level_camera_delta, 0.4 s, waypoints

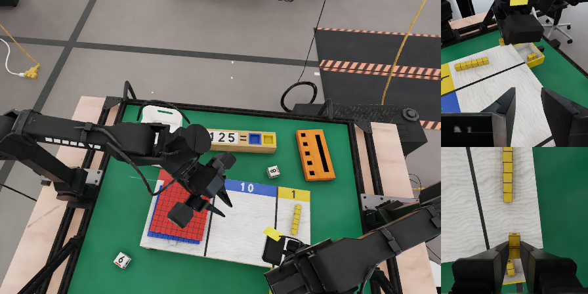R 202 678 48, 6 99 16, 96 -1 -29, 13. L 18 582 139, 66 56 -49, -59 -1 -81, 23. Camera 824, 2 89 45, 100 -2 0

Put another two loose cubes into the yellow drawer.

R496536422500482500487 L500500500500500500501
